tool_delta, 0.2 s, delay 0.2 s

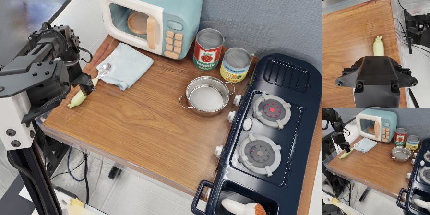R -184 570 397, 1 100 -2, -78 2 62, 33. Camera 615, 0 86 51, 100 0 0

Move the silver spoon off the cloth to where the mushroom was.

R502502500499500499502
